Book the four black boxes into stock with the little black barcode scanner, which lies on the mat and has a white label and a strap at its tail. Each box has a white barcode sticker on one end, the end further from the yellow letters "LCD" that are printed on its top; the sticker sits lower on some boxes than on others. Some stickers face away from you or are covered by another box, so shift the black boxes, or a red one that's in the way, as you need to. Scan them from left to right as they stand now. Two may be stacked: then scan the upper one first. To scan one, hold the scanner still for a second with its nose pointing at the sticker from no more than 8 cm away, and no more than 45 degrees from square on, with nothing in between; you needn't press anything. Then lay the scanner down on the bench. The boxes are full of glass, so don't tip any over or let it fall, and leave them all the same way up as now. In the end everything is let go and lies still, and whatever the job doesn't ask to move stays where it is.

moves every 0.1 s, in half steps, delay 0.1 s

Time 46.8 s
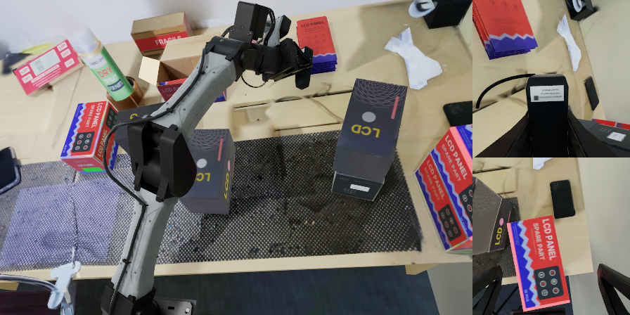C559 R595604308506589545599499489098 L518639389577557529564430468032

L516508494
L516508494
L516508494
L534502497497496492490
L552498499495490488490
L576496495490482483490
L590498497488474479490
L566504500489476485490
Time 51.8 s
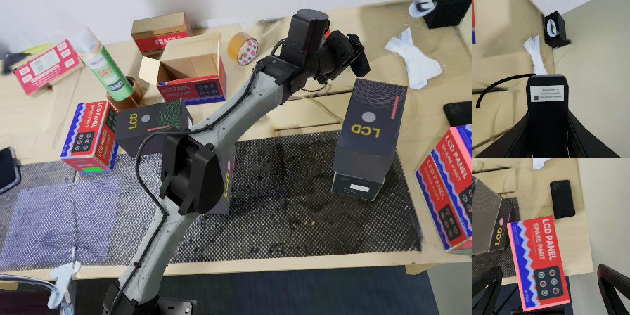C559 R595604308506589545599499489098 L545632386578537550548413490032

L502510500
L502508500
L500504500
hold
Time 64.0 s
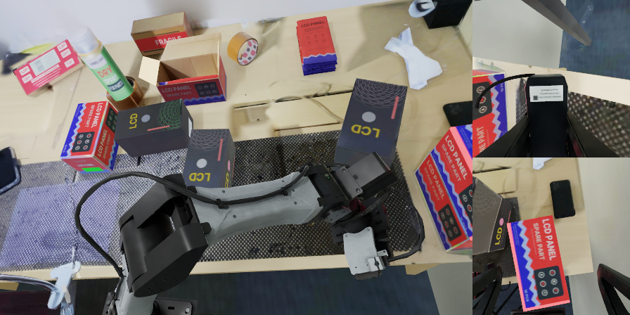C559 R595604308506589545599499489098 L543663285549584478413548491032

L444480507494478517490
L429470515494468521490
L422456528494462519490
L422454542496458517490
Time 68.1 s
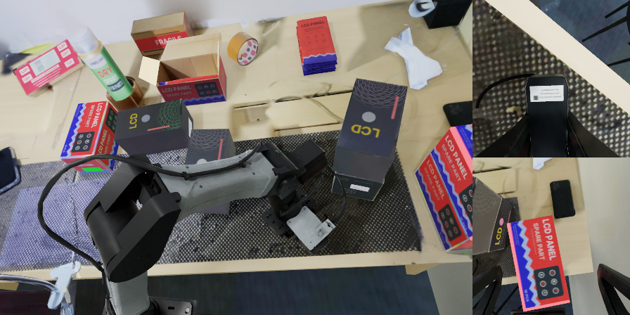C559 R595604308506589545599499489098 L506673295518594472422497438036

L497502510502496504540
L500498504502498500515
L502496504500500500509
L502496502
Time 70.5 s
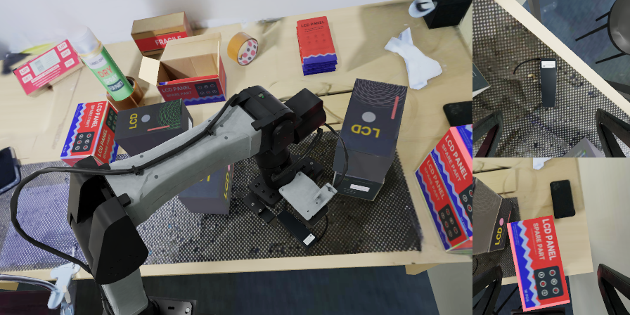C559 R595604308506589545599499489098 L503644300514595472424492436097

L504466502507502491500
L504464502505502491500
L504464500505502491500
L506466501505502489500
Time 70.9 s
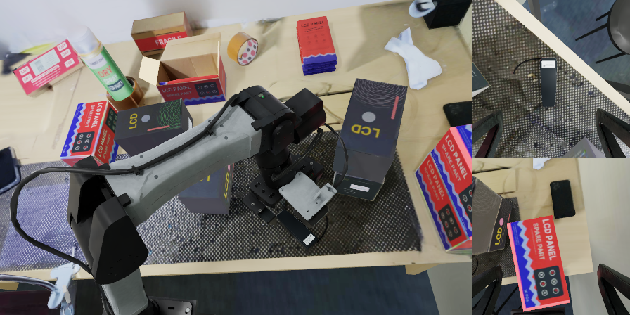C559 R595604308506589545599499489098 L503644300514595472424492436097

L506466501505502489500
L506466499505502491500
L504466500505502491500
L506466499507502489500
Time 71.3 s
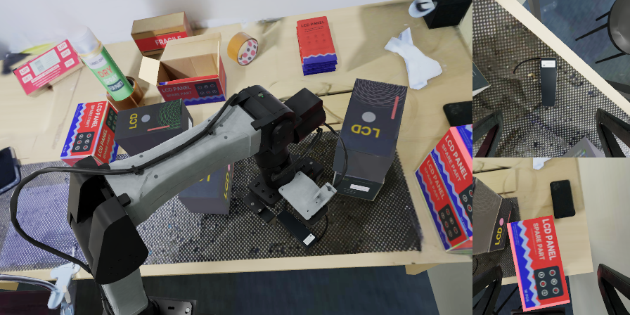C559 R595604308506589545599499489098 L503644300514595472424492436097

L506466499505502489500
L504466498505502491500
L504466498505502491500
L504466500505502491500
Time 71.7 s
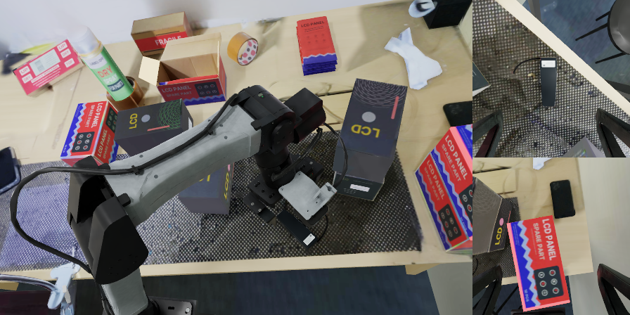C559 R595604308506589545599499489098 L503644300514595472424492436097

L506466499505502491500
L506466499505502491500
L506466499505502489500
L506466499505502489500
L506466499505502491500
L504466500505502491500
L506466499505502489500
L506466499505502489500
L506466499505502491500
L504466500505502491500
L506466499505502489500
L506466499505502489500
L506466499505502491500
L504466500505502491500
L506466499505502489500
L506466499505502489500
done
